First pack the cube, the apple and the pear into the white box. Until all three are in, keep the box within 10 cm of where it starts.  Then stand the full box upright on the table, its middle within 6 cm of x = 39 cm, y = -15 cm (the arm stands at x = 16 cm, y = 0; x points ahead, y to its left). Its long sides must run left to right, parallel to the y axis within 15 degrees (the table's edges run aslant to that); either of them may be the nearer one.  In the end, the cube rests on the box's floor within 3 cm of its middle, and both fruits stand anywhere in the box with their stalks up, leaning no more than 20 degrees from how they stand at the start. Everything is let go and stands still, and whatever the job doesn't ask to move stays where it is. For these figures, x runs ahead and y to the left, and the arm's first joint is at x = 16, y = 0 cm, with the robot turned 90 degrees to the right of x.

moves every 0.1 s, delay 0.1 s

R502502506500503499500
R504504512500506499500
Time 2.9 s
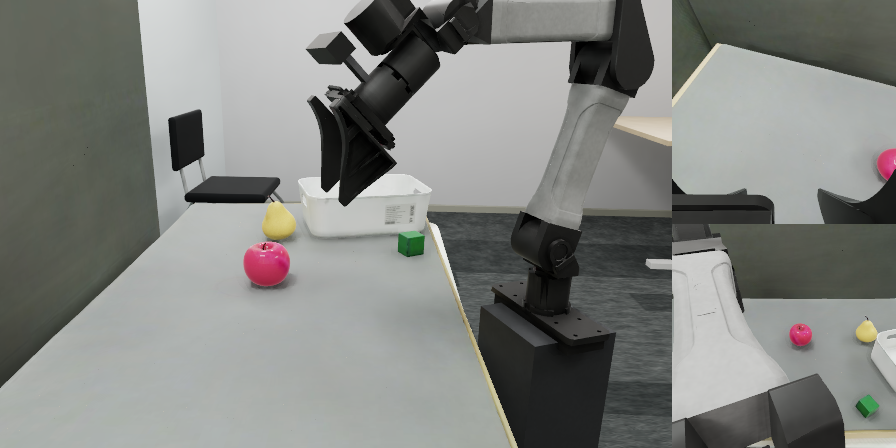C517 R498543424432570478471501596074

R511510530501514497500
R518518546501522495500
R526530563502531491500
R532539572502535488500
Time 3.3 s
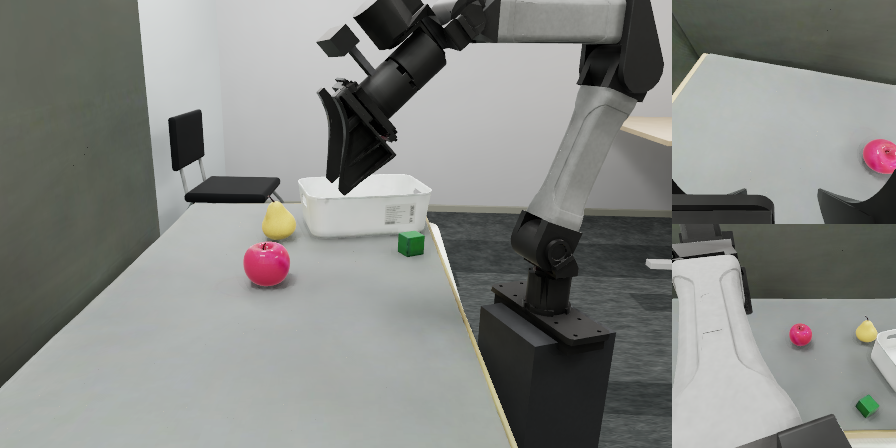C517 R500542432427567486483502599074

R536544575501538485500
R541546576500538483500
R543547574498538483500
R545546571497537483500
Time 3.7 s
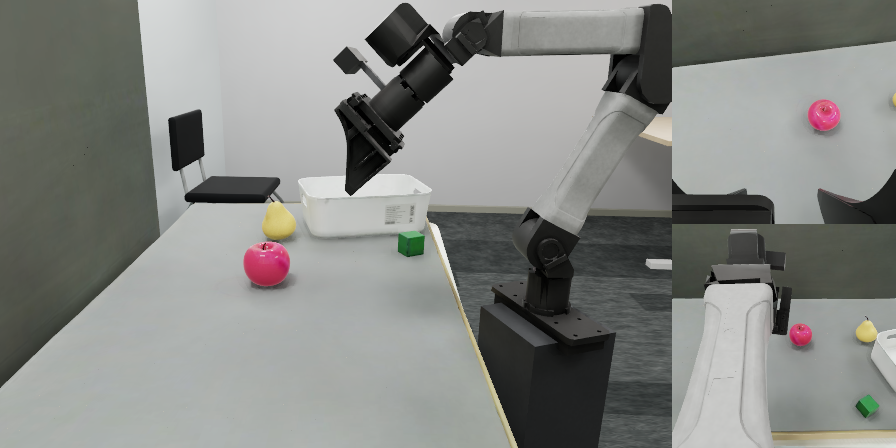C517 R506548456431571514523503597074

R546546569495537484500
R545545566494536484500
R544544564492535485495
R542546562491535486495
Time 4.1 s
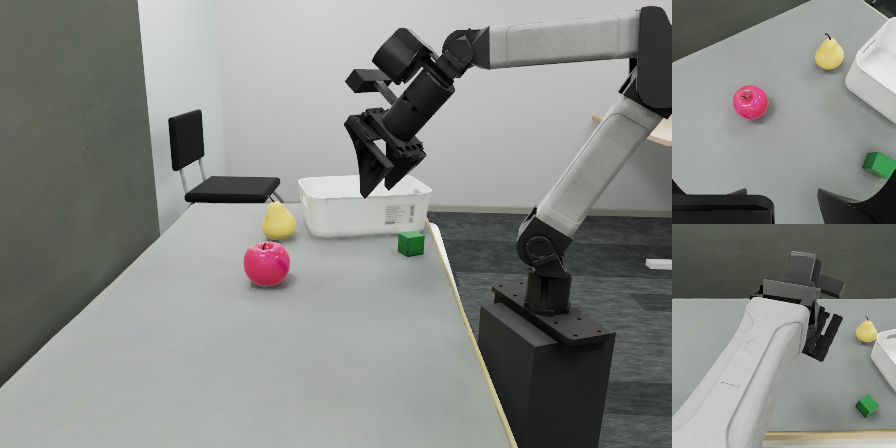C517 R517556481447576538560503580072

R540548561490534487500
R537546561489534489500
R531541557490532492500
R526535554492530494500
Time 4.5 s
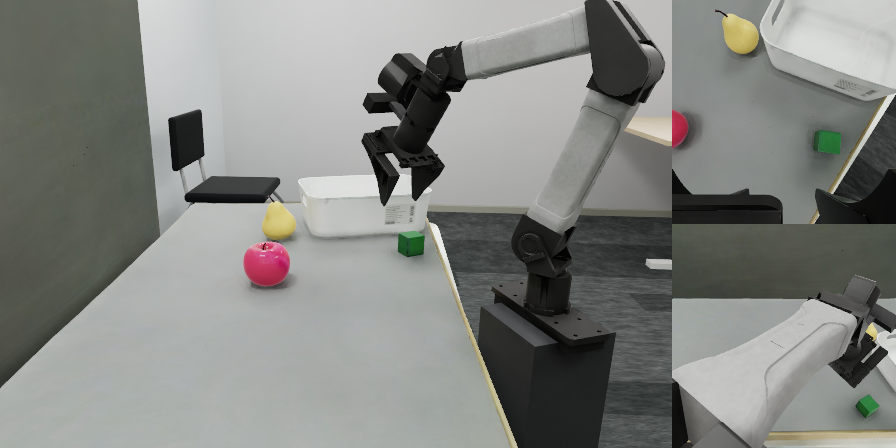C517 R530567503473584546586500551069

R516521541496522497500
R508511532498516500500
R503506518499509500500
R502506509499506500500
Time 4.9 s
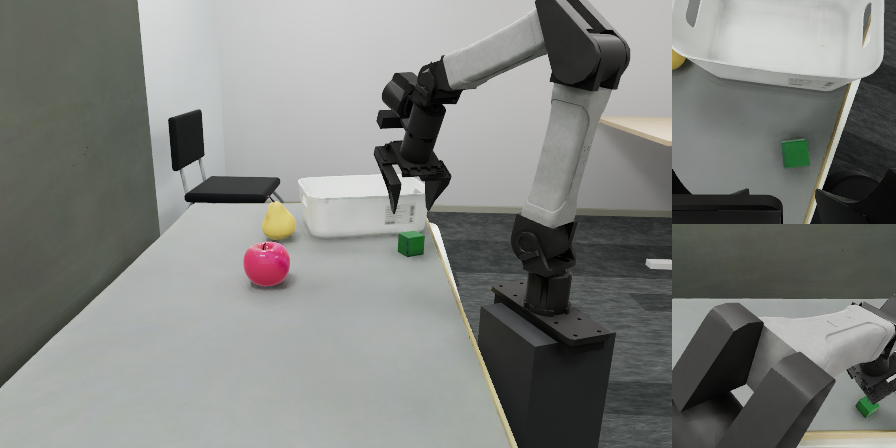C517 R536573515486587546595499530069

R502508503498503499500
R503509501498502498500
R503509501498502498500
R503509501498502498500
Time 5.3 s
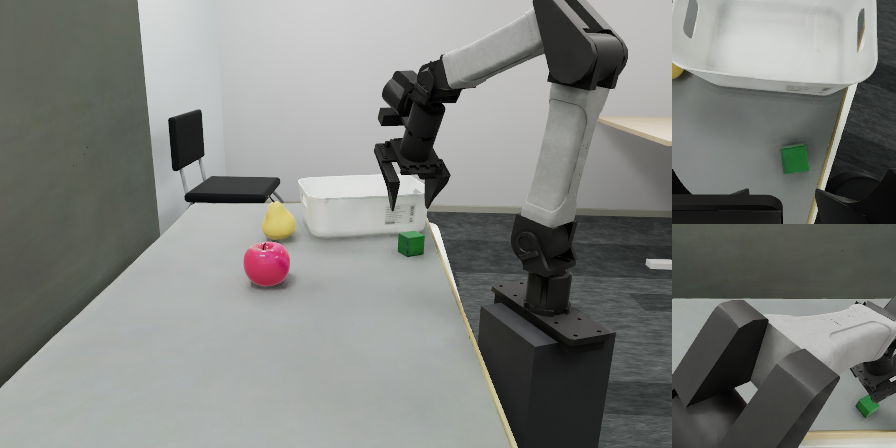C517 R536573516486587547596500528069

R503509501498502498500
R503507500
R503504500
R502502499
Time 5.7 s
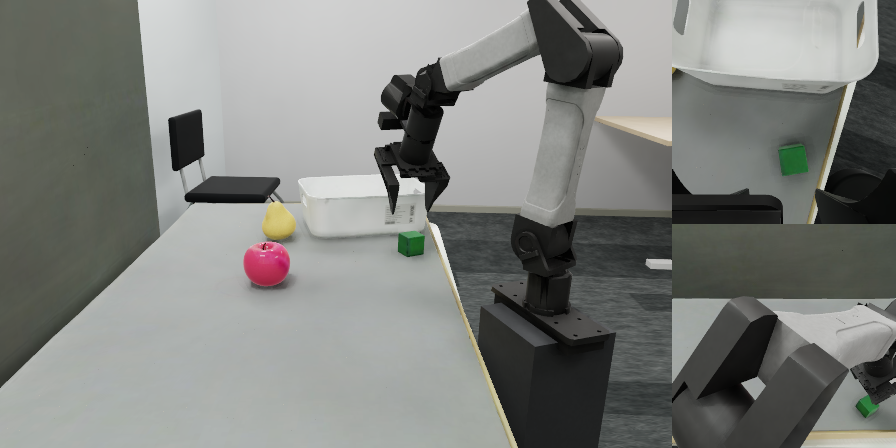C517 R536574517488588546596500526069

R501502499
R501502499
R501502498
R501502498
R501502498
R501502498
R501502498
R501502498
R501502498
R501501499
R500501499
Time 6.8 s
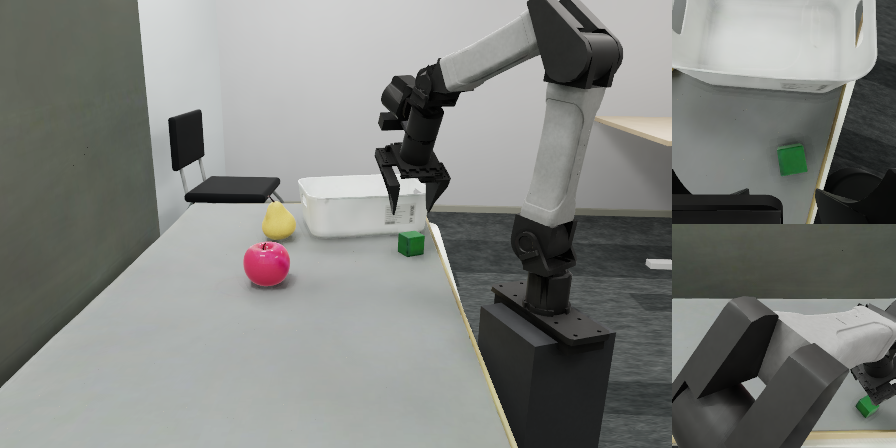C517 R536575517488588546597499526069

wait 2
R500501505500497500500
R501501510500494500500
R502507520500488500500
R501511527500482500500
R496517523500482501500
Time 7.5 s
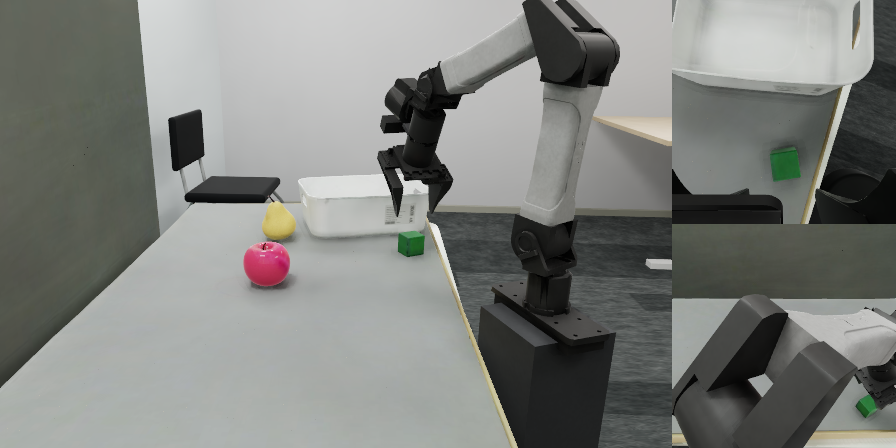C517 R539577520489588545596498528069

R492519516501485502500
R488520508502488503500
R490523503501491503500
R492525502500494503500
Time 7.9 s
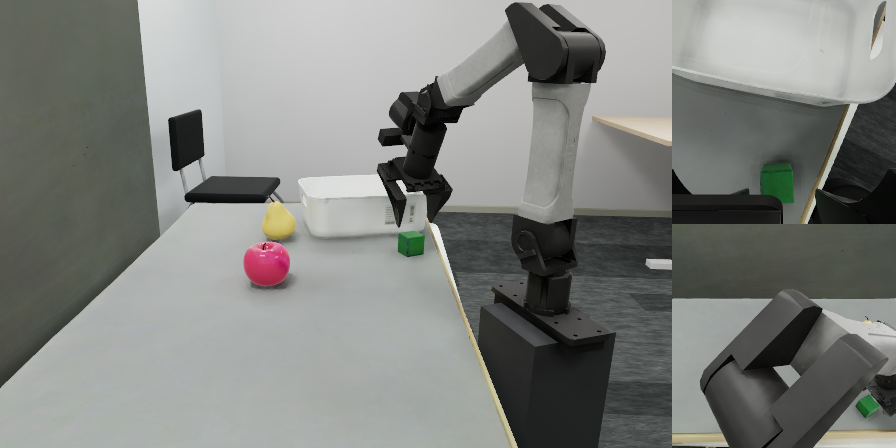C517 R539584524485589544593497537069

R492525503501495503500
R492521504501496503500
R492517505502496503500
R492508505502496503493
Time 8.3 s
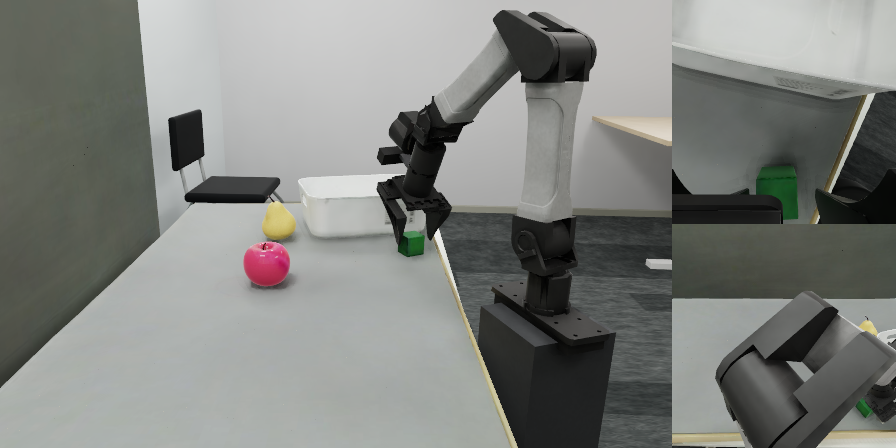C517 R539592523485589543592497538069

R492502505502496503493
R493499504501496503487
R494499502500496503487
R495500500500496502487
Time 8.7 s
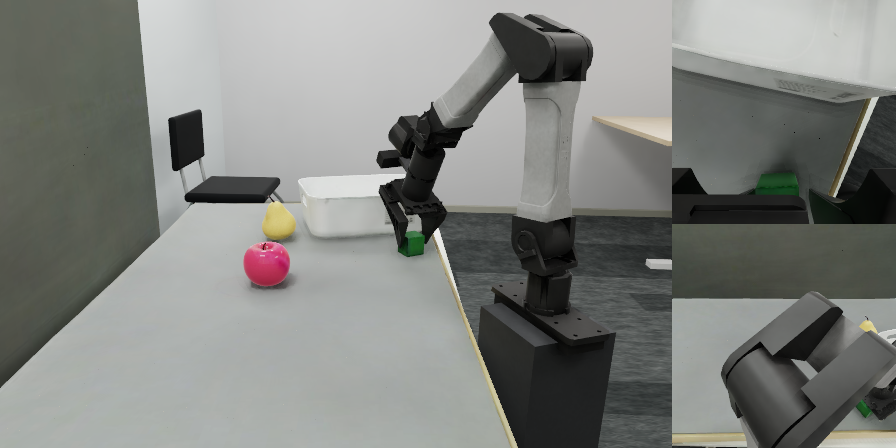C517 R539594524484588544592498539047

R496500500500496502487
R496501500500497501487
R498501499499498501487
R498501500499499501493
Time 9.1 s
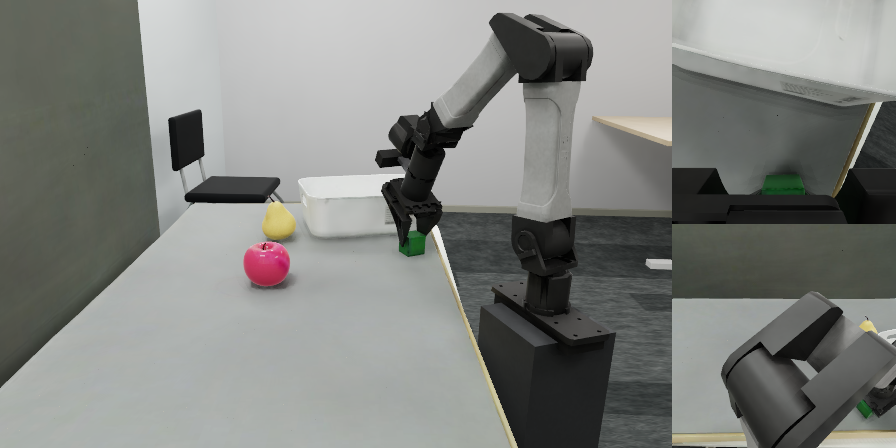C517 R538594525482588544591499541037

R499501500499499501493
R499496500500500500493
R499491500
R499481500
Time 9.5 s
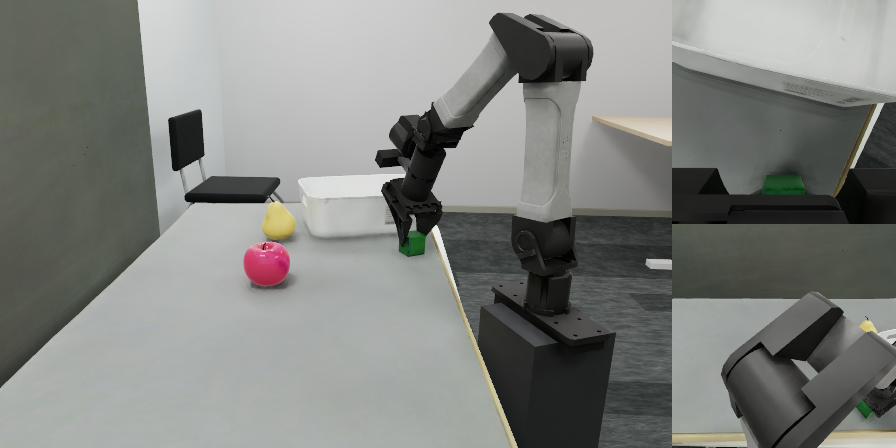C517 R538594525481588543591499542037

R499470500
R499466500
R499464501
R500470499
R501476497
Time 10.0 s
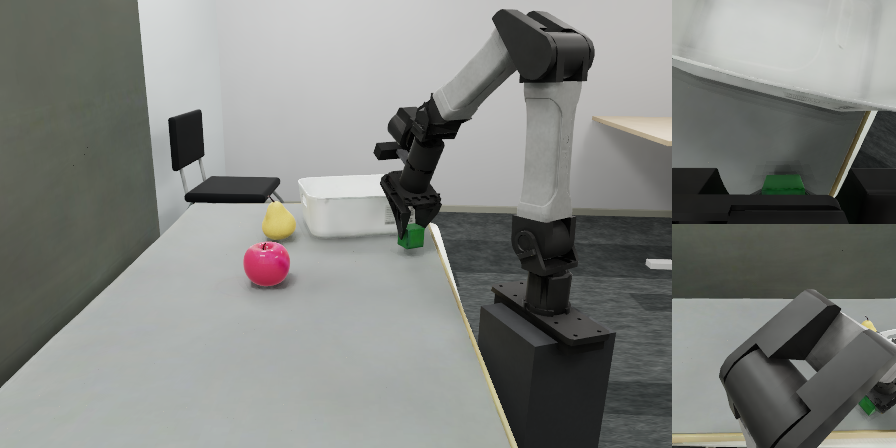C517 R537589525481588543591499542037

R502481497
R501481498
R500481499
R499482501
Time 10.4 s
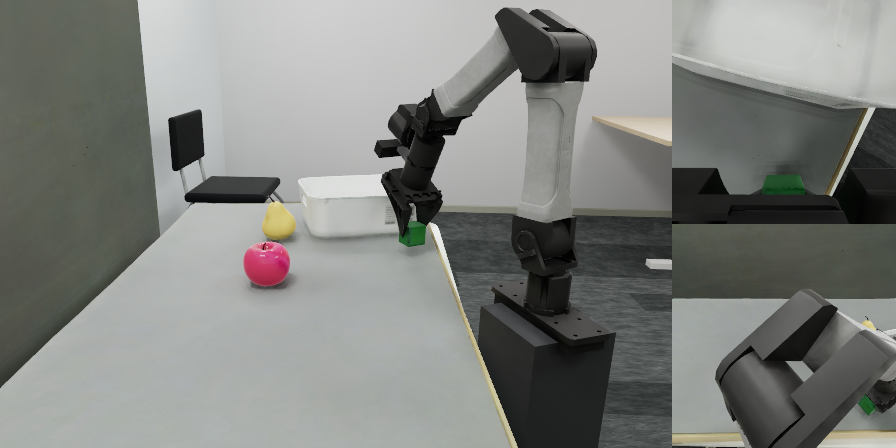C517 R538588524481589542591499542037

R500488501
R501496500
R503502498
R503503498
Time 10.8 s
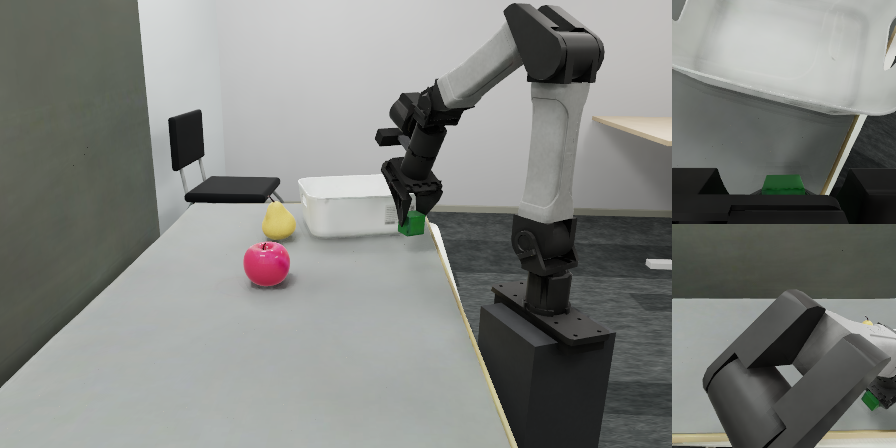C517 R537583525480588544591500542037

R501503500
R500502500
R500502501
R500502501
R500502501
R500502500
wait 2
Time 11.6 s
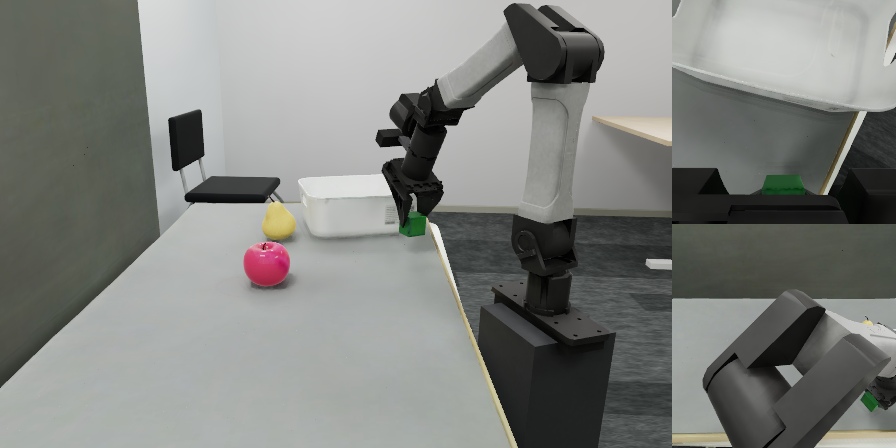C517 R538583525481588543591499541037

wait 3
R499496502
R497489504
R494470509500501500490
R491453514500502500490
R488437521499504500490
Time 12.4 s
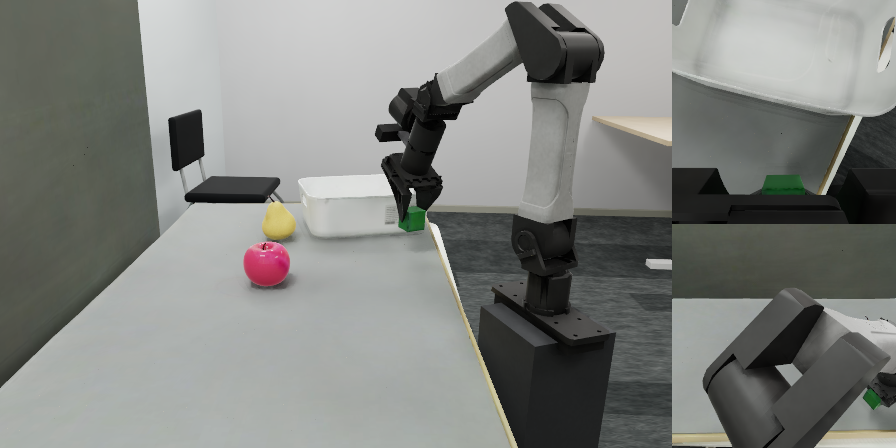C517 R537578527481587545591499541036

R488433521497505499490
R485450525495508497490
R484468529493510496490
R479498537491512495490
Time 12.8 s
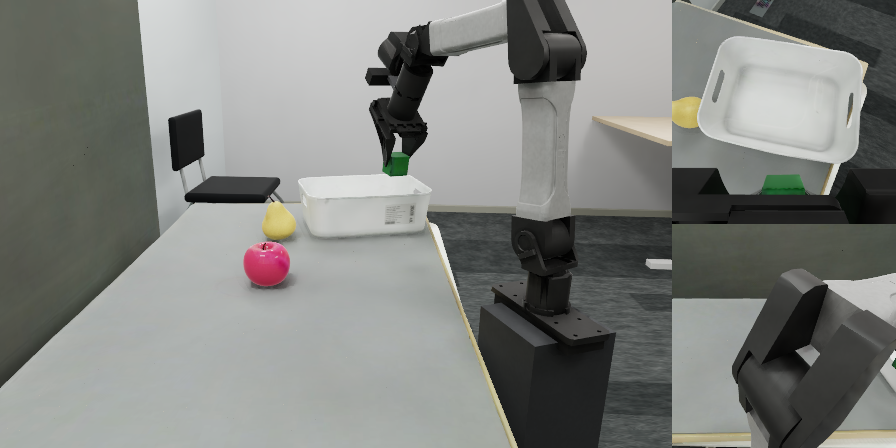C517 R528554541479583552593501536036

R475517545490514495490
R475528545491514495490
R477530541493513496490
R486522526495510497490
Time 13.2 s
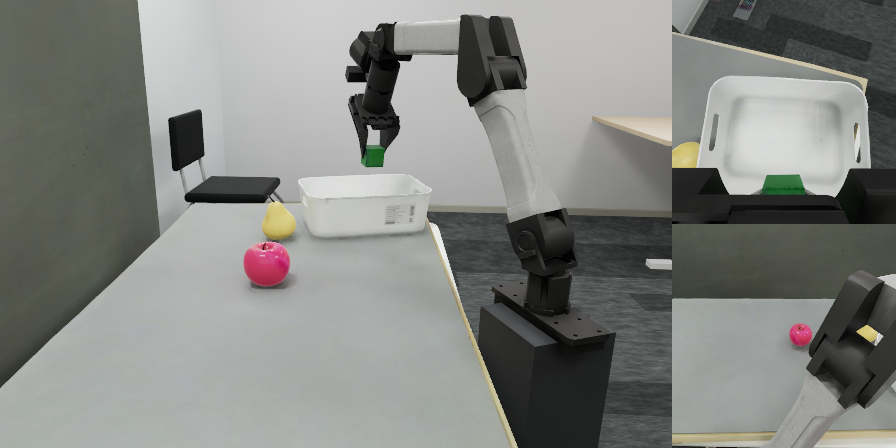C517 R518556559487585551597501524036

R492514515496508497490
R499507503496505498490
R502504499497503498490
R504507495496501497490
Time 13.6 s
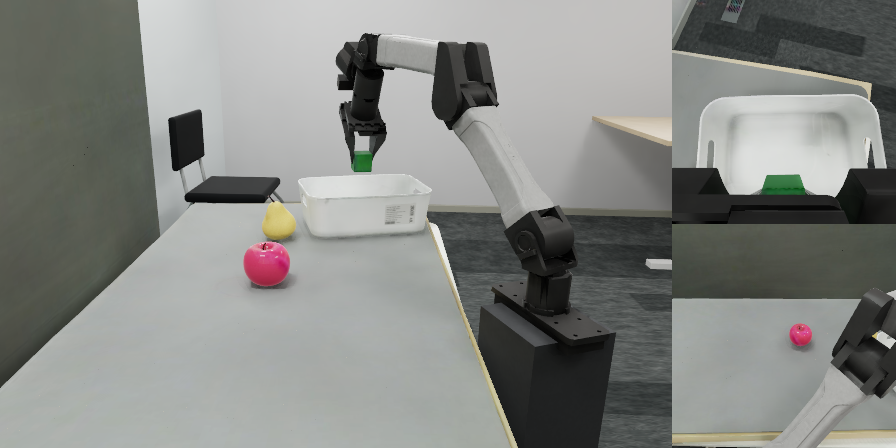C517 R514560566491586551599501517036

R504507495496501497490
R502506496497500498490
R501507497497500498490
R501508498
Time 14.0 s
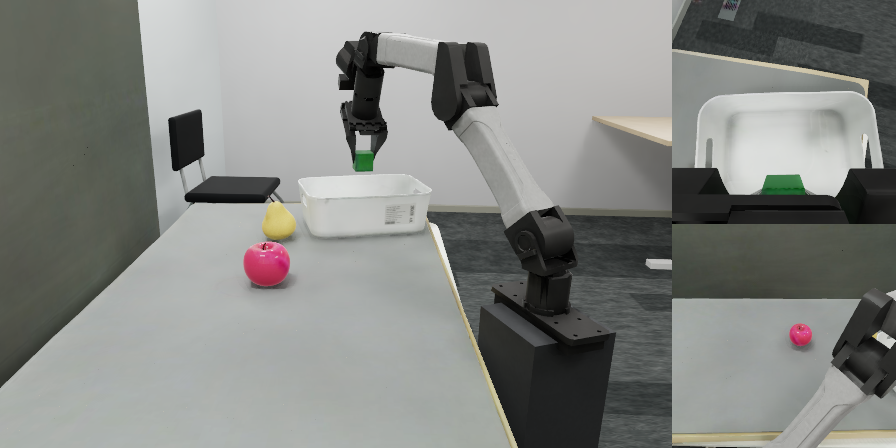C517 R515559565492586550599500516036

R501507498
R501503499
hold
hold
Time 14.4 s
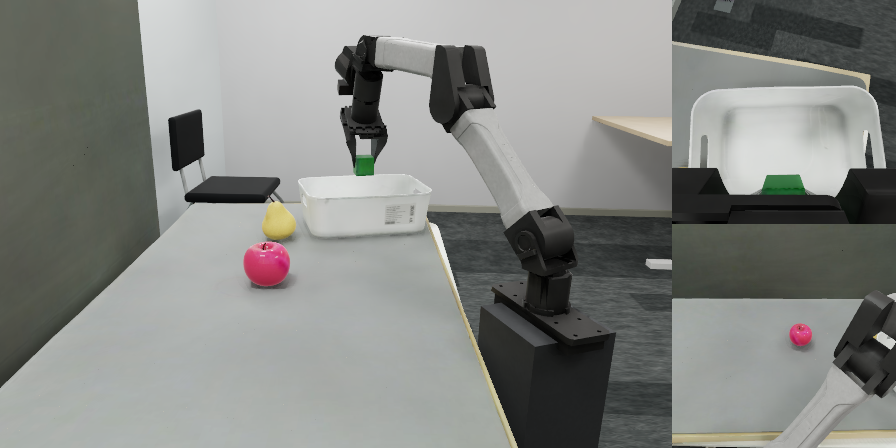C517 R515562564494588547599499516036

R499498501
R499498501
R499498501
hold
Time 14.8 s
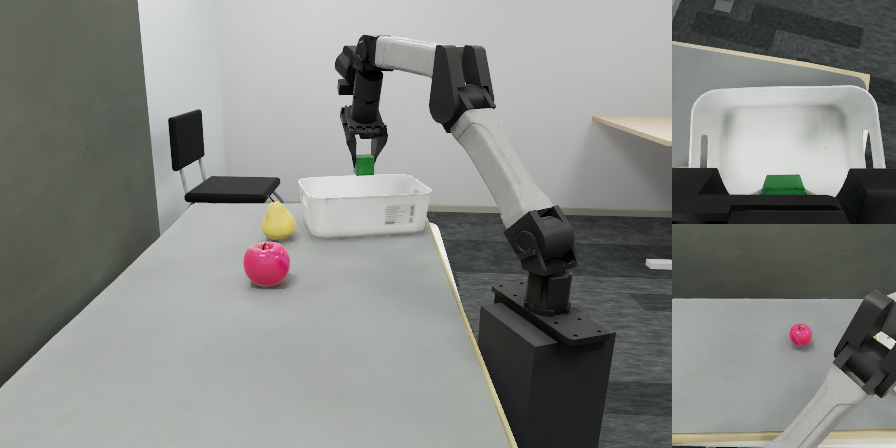C517 R515561564494588548599499516036

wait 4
R500506502
R500511505
R500527511500499500490
R500543518500498500490
R500559526500497500490
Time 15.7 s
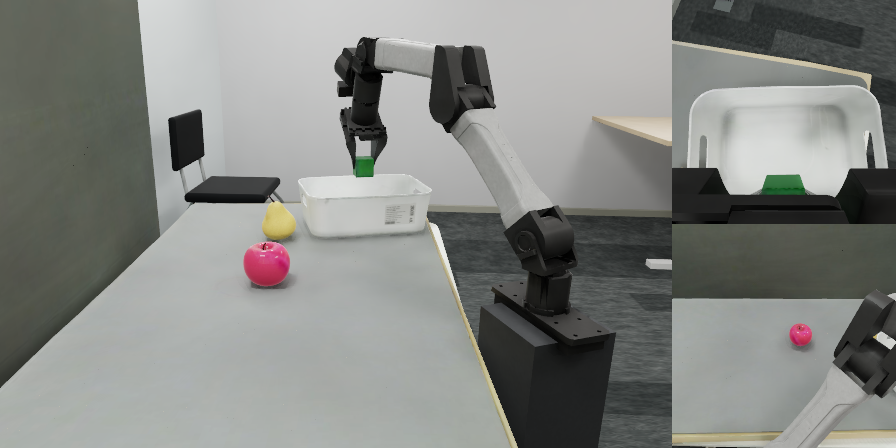C517 R515564564494588547599498516036

R498564533501496502490
R499560532502496503490
R501553525502497503490
R501537517503498503490
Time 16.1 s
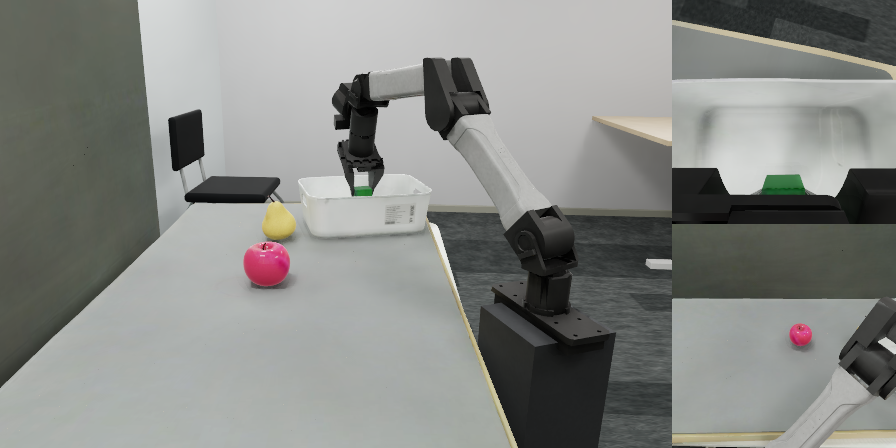C517 R515583569496590544598496518036

R497523514504498504490
R496512512504498505490
R497508510503498504490
R499507507502498503490
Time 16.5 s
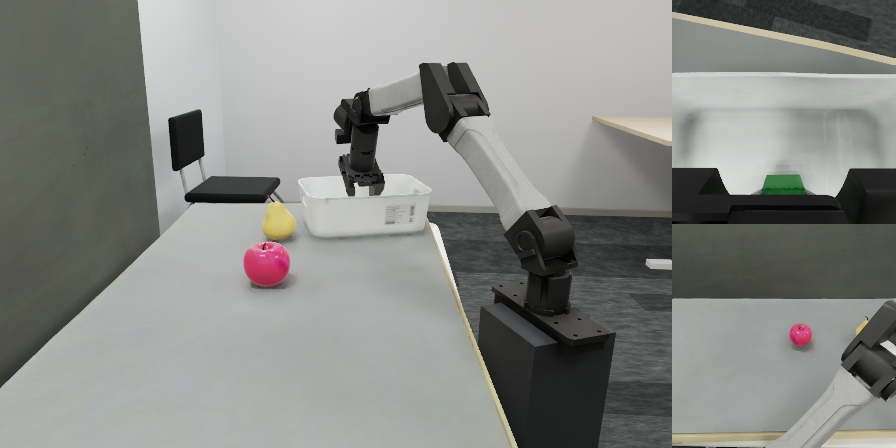C517 R515589571495589546598496518036

R500507505501498503490
R501508504500498502490
R501507503500498502490
R502505503
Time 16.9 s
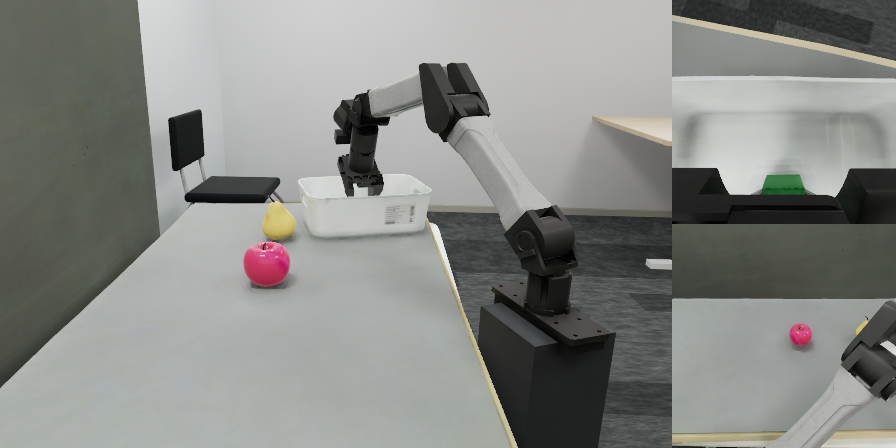C517 R515590572494588546598497519036

R502504503
R502501503
R500498503
R499498501
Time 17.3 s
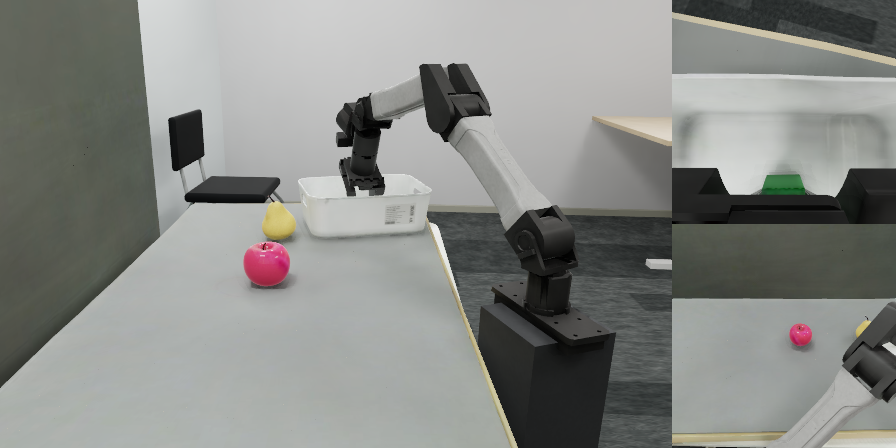C517 R515592573492588546598498519036

R499498500
hold
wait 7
R499499500500500500521
R499499500500500500521
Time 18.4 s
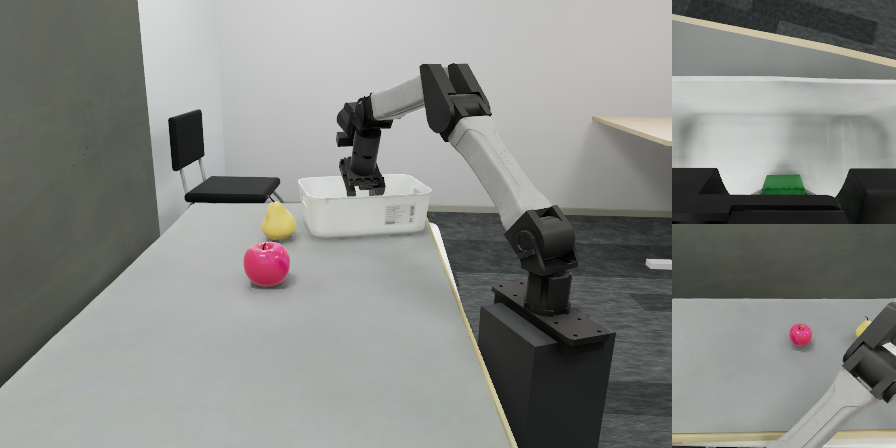C517 R515591573492588546598499520038

R499499500500500500517
hold
hold
R501501498
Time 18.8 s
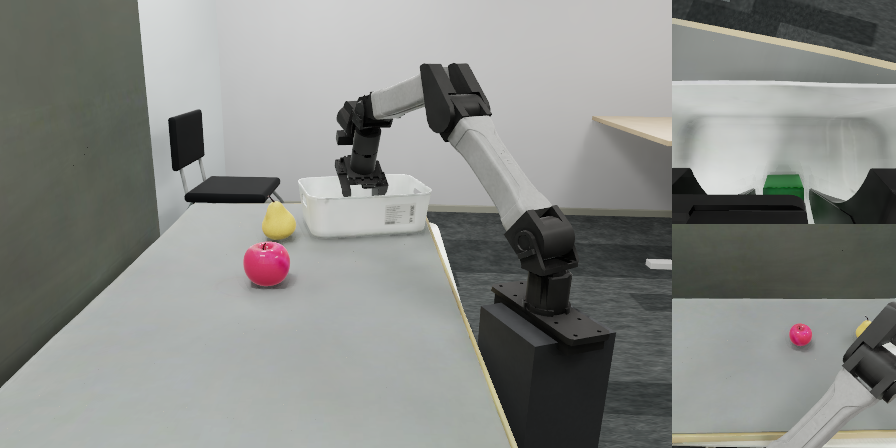C517 R515591573492588547598499520056

R501501498
R501495498
R501489498
R496473495500500500500
R492461490501500500500
R479452477503499500500
R466448463505498500500
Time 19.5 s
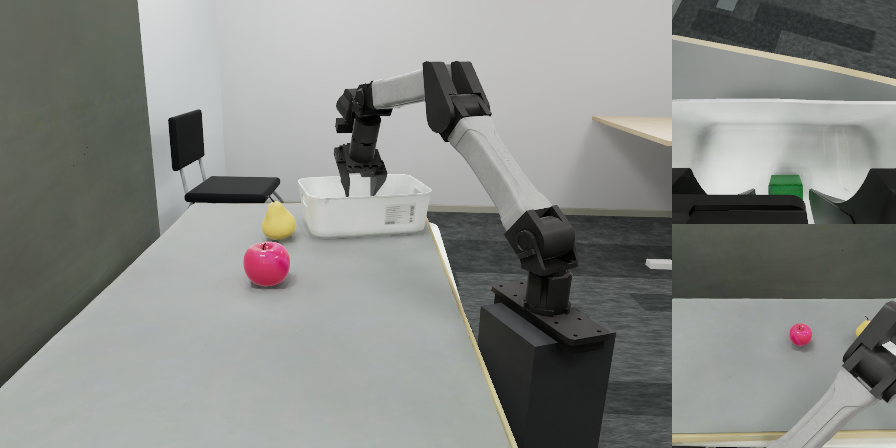C517 R513583575490586549598500520056

R456443453507498500518
R452431453510498502518
R461430463512501504509
R473436473512503504500
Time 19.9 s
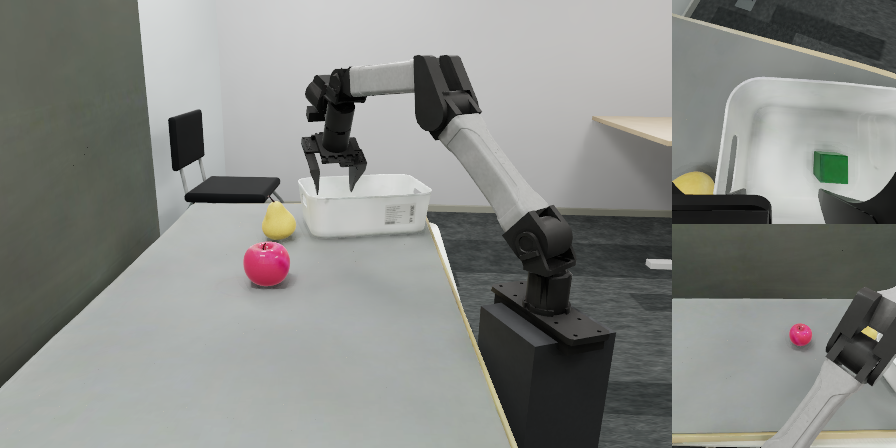C517 R496574562487585551596498528075

R480454475511504503500
R481469475510505502500
R473478469511504502500
R460482461513502504500
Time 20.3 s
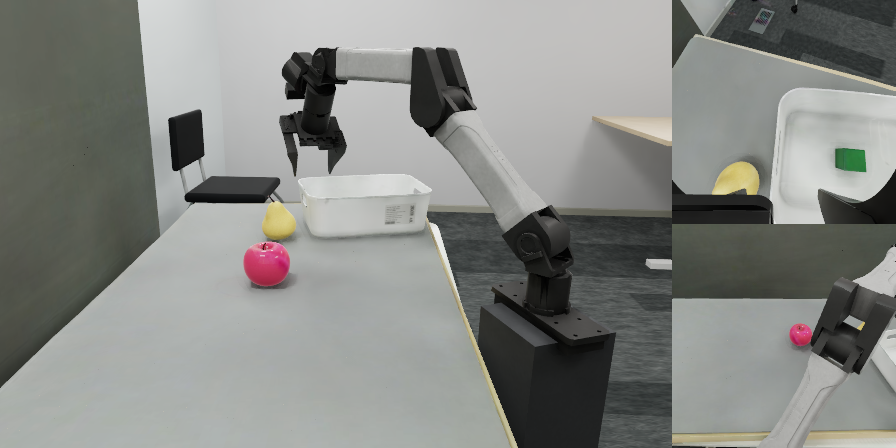C517 R486564554484580558596498528074

R458487467513501505500
R462489478513502507500
R478490498511505508500
R490496510508506507500
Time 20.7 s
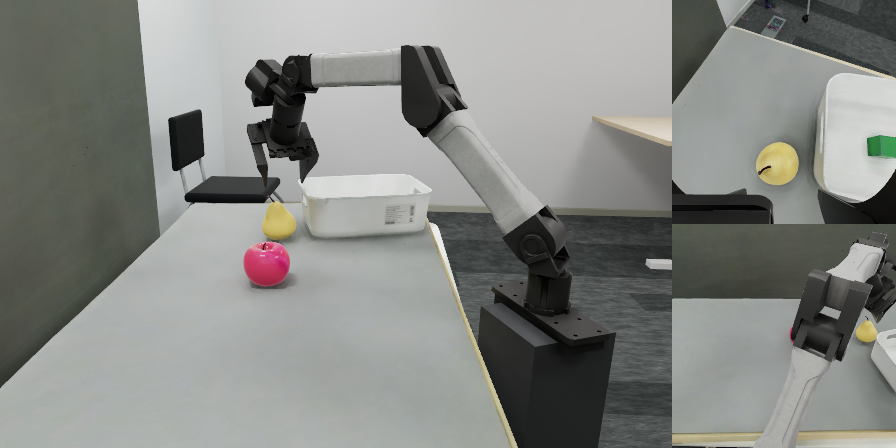C517 R472566540481576563594495534074

R500496515506507505500
R502495512505506504500
R503496510504505503500
R504497508503505502500
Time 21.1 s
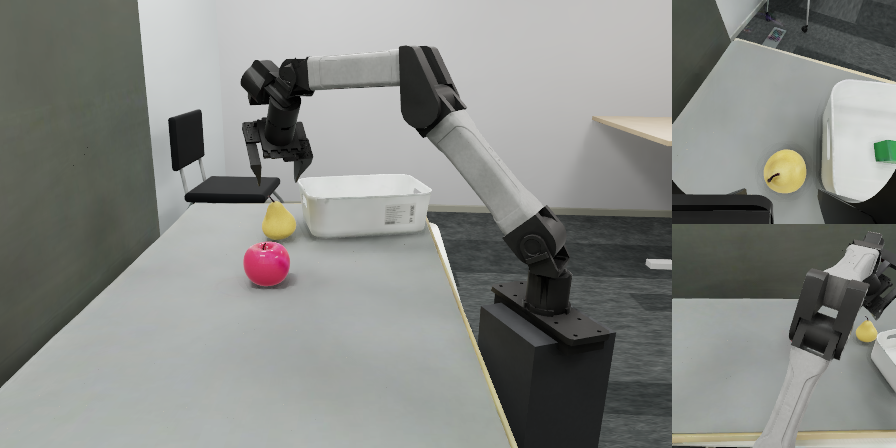C517 R470565542480573566595497532074

R505498507503504502500
R505498507502504502500
R505497506502503501500
R503491505502503502500
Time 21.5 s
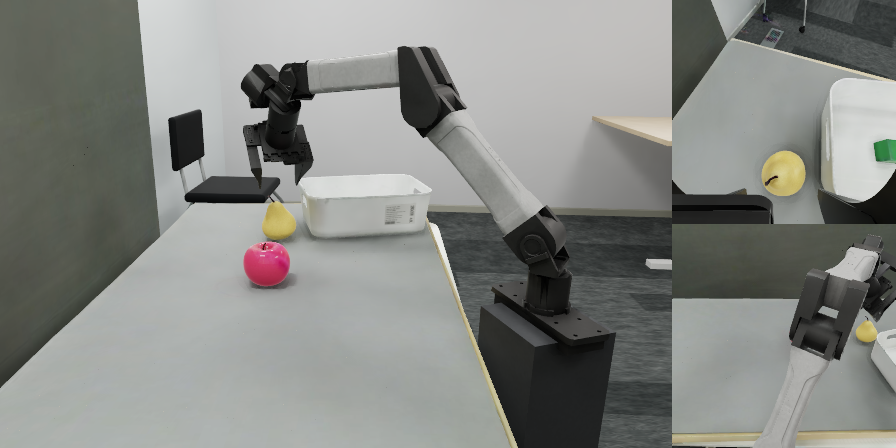C517 R470567543481572567595497530074

R501490503502501502500
R499491500
R499492499
R500493499
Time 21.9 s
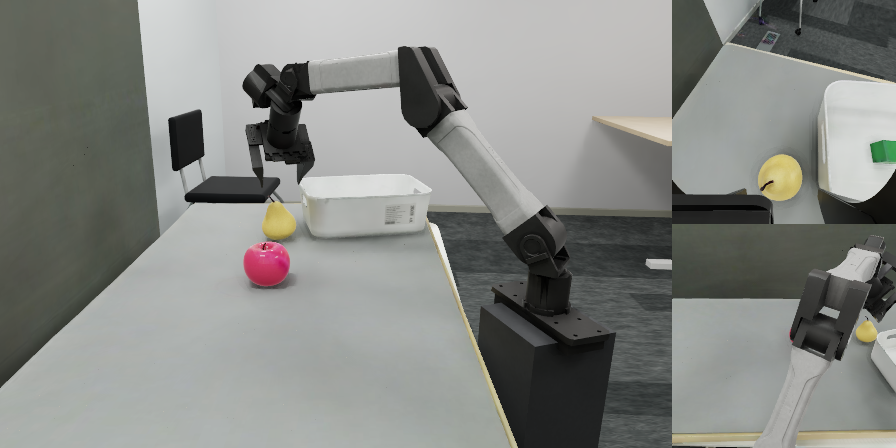C517 R471567544482571568596497528074

R500493498
R500495498
R500498499
R500501499
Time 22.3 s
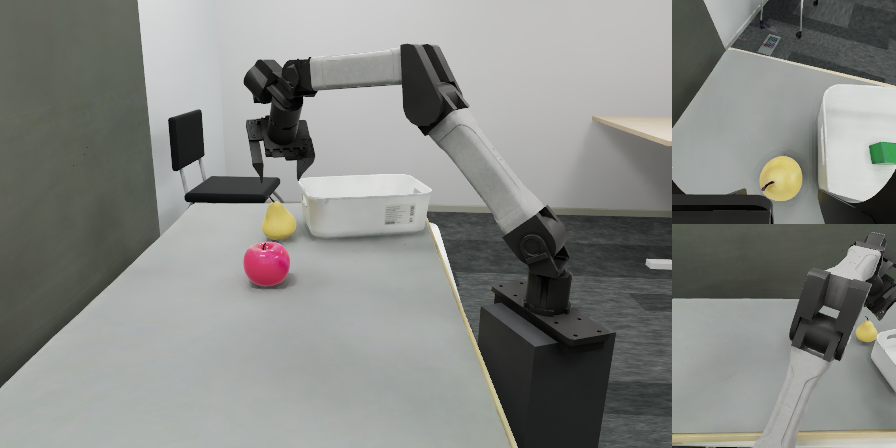C517 R471565544481570569596498528074

R500503499
R500503499
R500503499
R500503499
R499503499
R500503499
R499503499
R500503499
R499506501500501500500
R498510503500503500500
R496520509500507500500
R493530514500511500500
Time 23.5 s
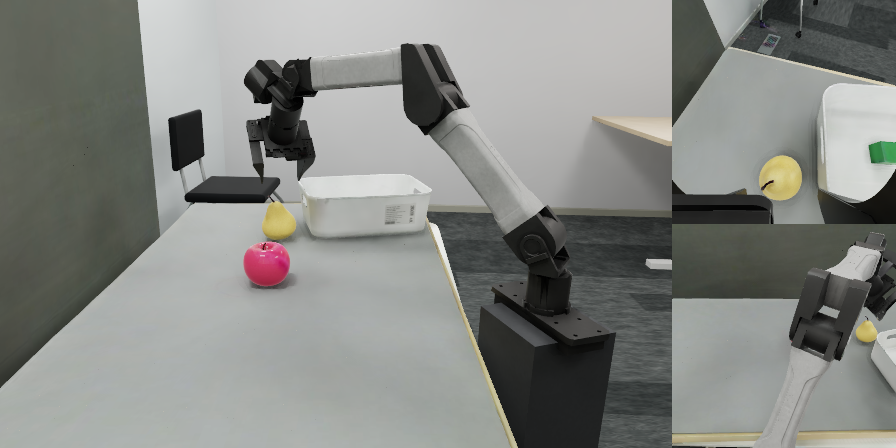C517 R471565544482570569596498528074

R492543517500513500500
R494555517499512498500
R499555511499509497500
R498546510500507499500
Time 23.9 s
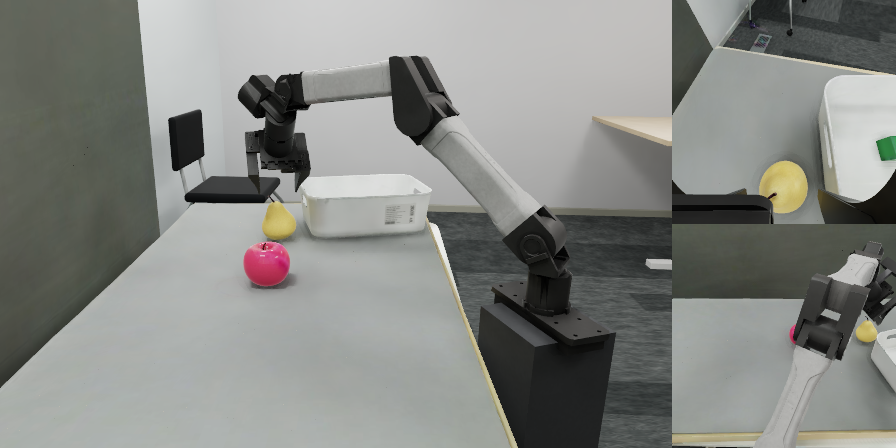C517 R469573547487571570598498520074

R499536508501505500500
R498533508501504500500
R499535507501504500500
R500536506501503499500
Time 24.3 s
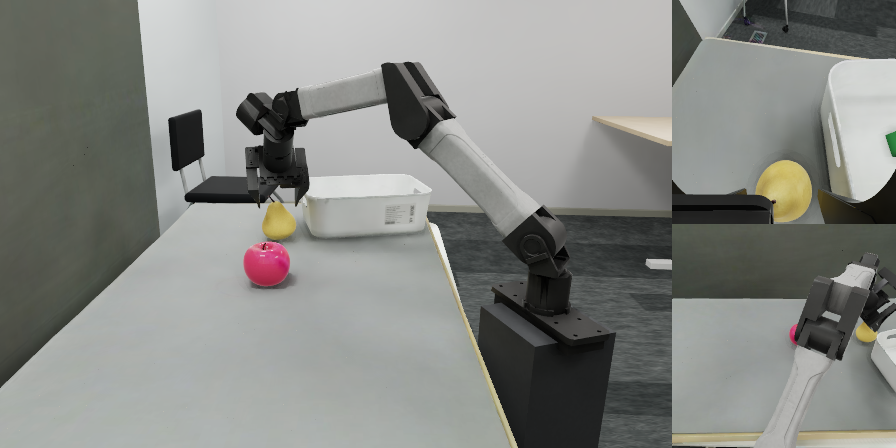C517 R469580547489571570598499517074

R500536506500503499500
R500532506500503499500
R499526506501503499500
R501526505500503498500
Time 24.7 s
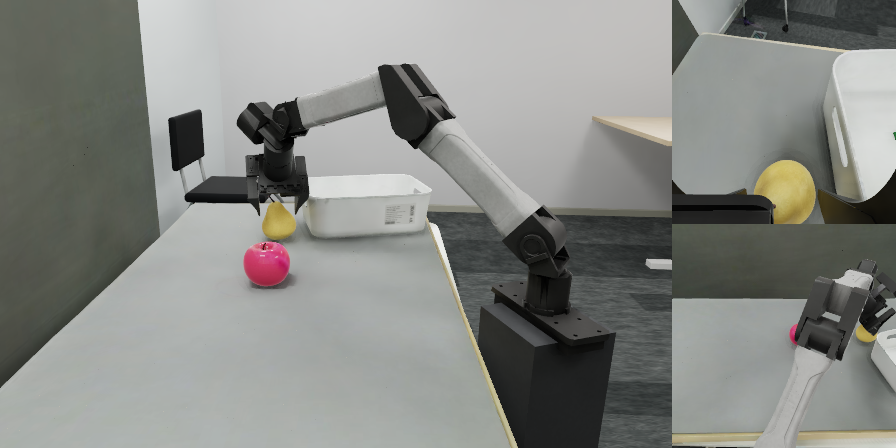C517 R469584548488570570599500517074

R503526504499503497500
R503526503499503497500
R503526503499503497500
R503526503499503497500
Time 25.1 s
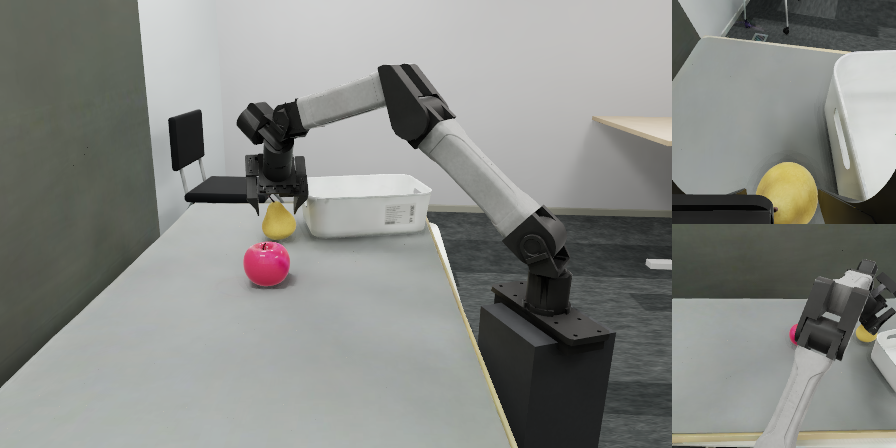C517 R468584548488569571599500517074

R504523502499502497500
R503515501
R502505501
R499497503
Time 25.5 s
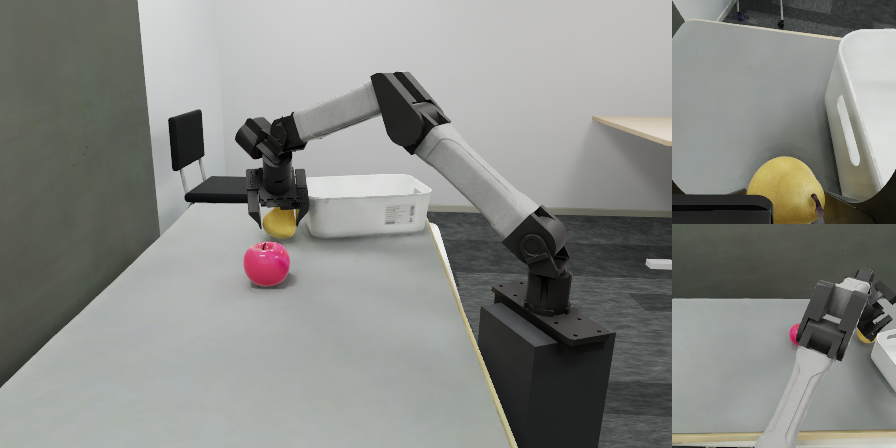C517 R469591548492571570599497515074

R499495503
R500496502
R500496501
R499496500
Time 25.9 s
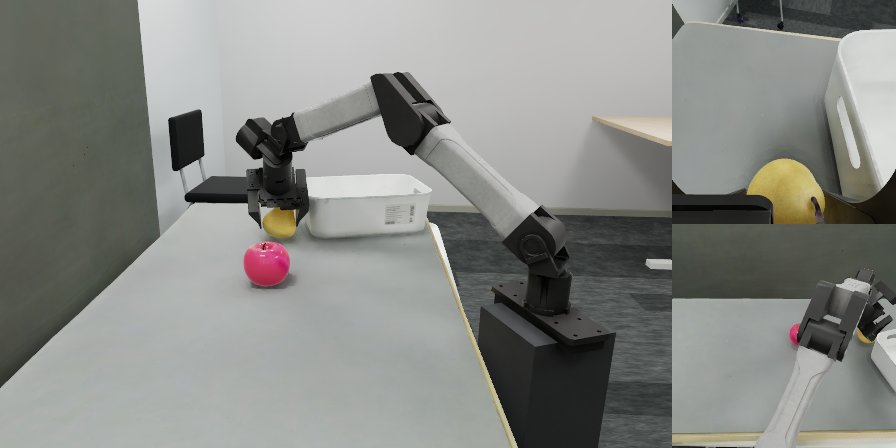C517 R469591549491570571599498514074

R500497499
R500497499
R500497499
R500497499
R500497499
R500497499
R500497499
R500497499
R500497499
R500498500
R500498499500500500493
R500498499500500500493
R500498499500500500487
R500498500500500500487
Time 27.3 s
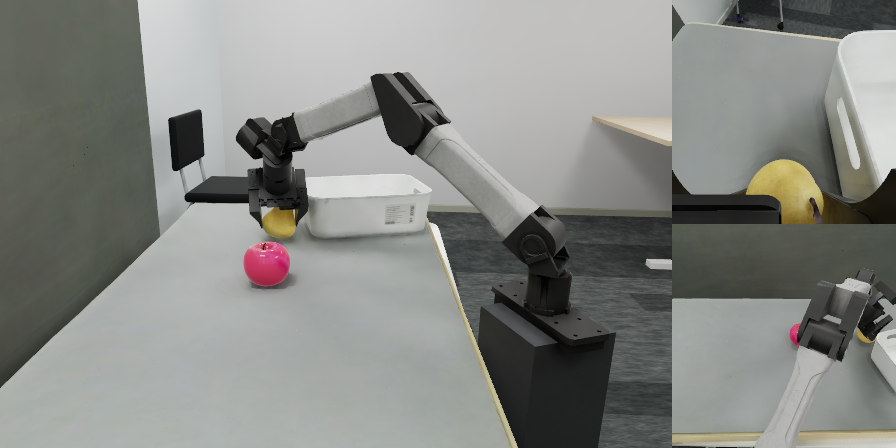C517 R469591549491570571599498514069

R500498500500500500487
R500498499500500500487
R500498500500500500493
R500498500500500500493
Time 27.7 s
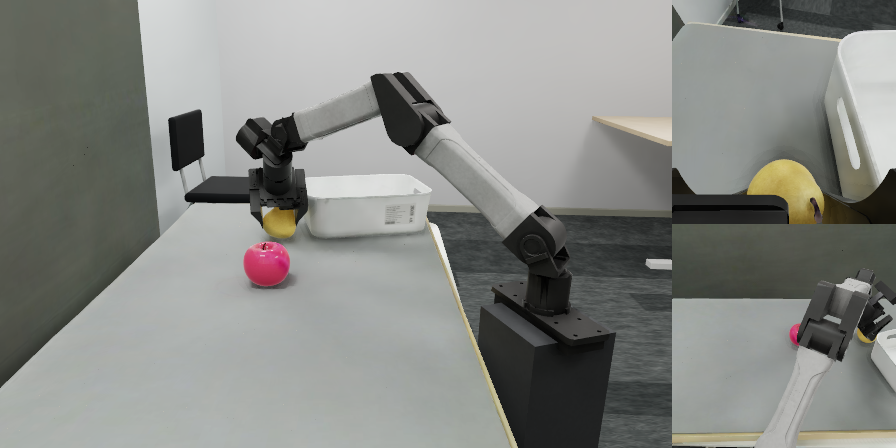C517 R469591549491570571599498514066

R499493499500500500493
R498489499
R496478498
R494467499
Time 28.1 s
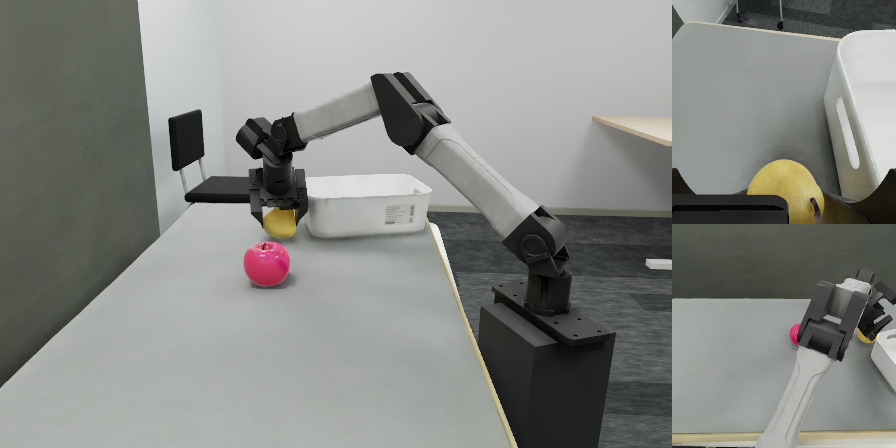C517 R470591549492571570599497514066

R493467500
R495475499
R500495495498500497490
R503506493497500496490
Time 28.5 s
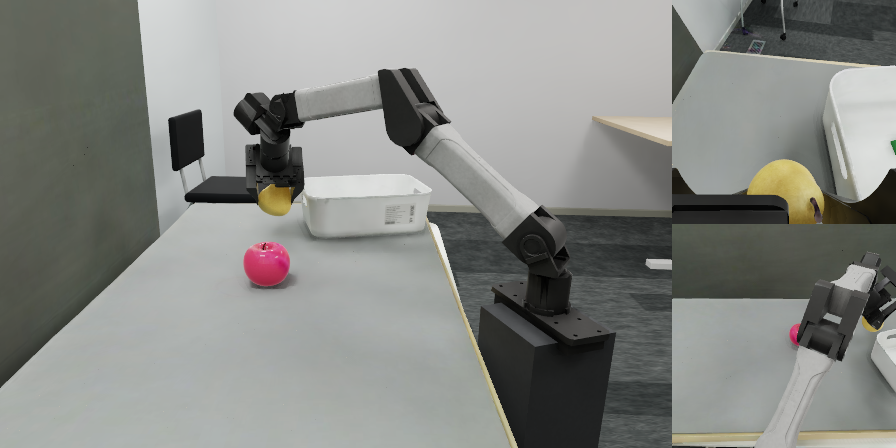C517 R467578551489568573599501514066

R502511494497500496490
R501512495497500497490
R499511496498500497490
R498510496
